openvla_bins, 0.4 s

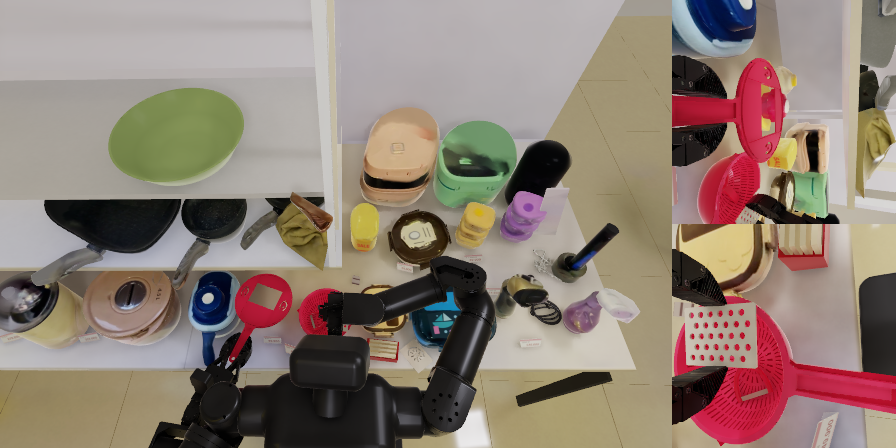R 7 295 1259, 3 28 96, -100 -5 5, 63. L -277 347 1171, 36 -65 67, 93 29 -22, 26. Camera 1321, -2 -55 -83

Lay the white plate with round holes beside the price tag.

176 131 125 129 127 127 120 128 128 128 128 128 128 0
